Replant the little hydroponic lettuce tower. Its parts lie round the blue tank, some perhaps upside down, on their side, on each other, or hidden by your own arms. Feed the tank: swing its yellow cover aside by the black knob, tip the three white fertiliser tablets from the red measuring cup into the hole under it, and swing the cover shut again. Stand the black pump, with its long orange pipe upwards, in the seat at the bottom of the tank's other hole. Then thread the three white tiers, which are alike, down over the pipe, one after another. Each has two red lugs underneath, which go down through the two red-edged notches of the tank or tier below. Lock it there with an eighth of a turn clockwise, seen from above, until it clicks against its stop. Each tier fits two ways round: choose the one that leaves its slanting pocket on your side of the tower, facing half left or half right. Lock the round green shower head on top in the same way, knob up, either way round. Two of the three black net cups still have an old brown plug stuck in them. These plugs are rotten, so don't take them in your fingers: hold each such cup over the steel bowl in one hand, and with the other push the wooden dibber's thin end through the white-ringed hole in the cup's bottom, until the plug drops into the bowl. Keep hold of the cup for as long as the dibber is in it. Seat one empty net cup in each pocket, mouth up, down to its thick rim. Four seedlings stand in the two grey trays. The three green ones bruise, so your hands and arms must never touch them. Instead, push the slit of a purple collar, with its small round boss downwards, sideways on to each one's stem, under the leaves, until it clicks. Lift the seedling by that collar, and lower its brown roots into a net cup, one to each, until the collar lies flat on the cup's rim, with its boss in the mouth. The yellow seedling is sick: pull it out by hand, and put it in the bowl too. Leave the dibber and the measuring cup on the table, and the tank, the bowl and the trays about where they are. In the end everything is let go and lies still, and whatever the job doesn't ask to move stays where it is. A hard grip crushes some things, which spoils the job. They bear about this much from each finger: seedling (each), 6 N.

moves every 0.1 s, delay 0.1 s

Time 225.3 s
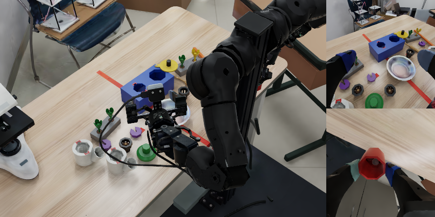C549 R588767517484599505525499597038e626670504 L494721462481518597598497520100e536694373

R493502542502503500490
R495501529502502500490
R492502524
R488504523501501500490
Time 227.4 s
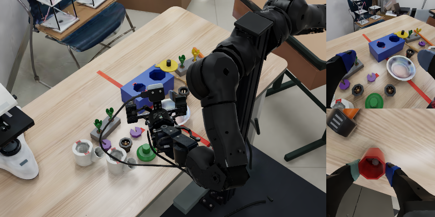C549 R580776540484598508529497596038e617687506 L494721462481518597598497520100e536694373

R500506500
R499506500
R500505500
R500504500
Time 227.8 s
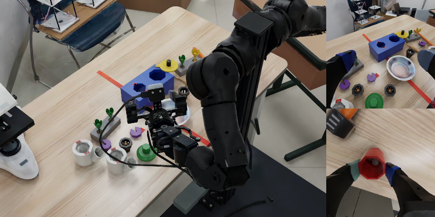C549 R580778540483598508529497596038e617689506 L494721462481518597598497520100e536694373

R500503500
R500500500
R500500500
hold
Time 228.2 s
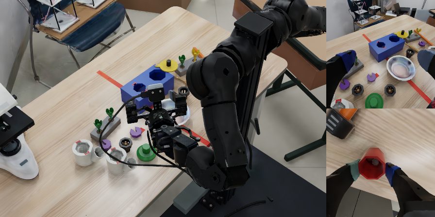C549 R580778540483598508529497596038e616689506 L494721462481518597598497520100e536694373

hold
R500500500500500500514
R500500500500500500513
R500500500500500500511
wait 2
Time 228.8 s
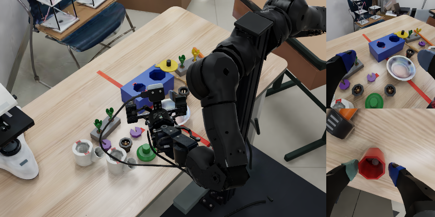C549 R580778540483598508529497596049e617689506 L494721462481518597598497520100e536694373

hold
R502491500
R503481500
R505471501
R504467500
R503479499
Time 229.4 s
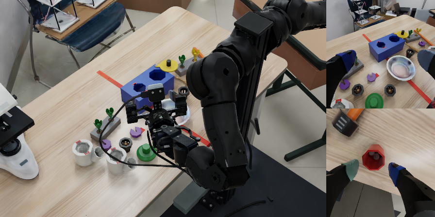C549 R581770540482598508530498595049e619683507 L494721462481518597598497520100e536694373

R501493499
R501500498
hold
hold
